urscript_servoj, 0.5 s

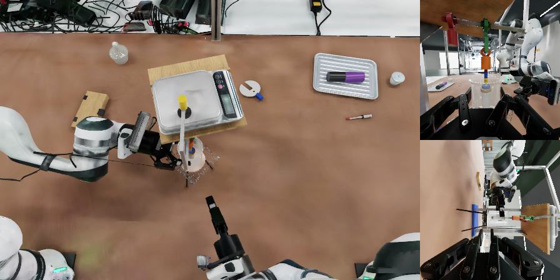R joints 104 31 -9 -133 -105 99 75, 208 12 135, 92 40 -2, 1 3 100, 23. L joints 49 81 -74 -138 -47 156 146, 342 72 194, -22 -97 5, -97 22 0, 68. Camera 3 0 1023, 42 2 -91, 3 -100 -1
servoj([1.8099, 0.5497, -0.1612, -2.3261, -1.8291, 1.7361, 1.3127]) # right
rq_move(189) # right
servoj([0.8584, 1.4134, -1.2948, -2.4155, -0.8261, 2.7160, 2.5522]) # left
rq_move(57) # left

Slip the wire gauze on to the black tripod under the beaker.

rq_move(190) # right
servoj([0.8554, 1.4134, -1.2890, -2.4119, -0.8241, 2.7125, 2.5522]) # left
rq_move(176) # left
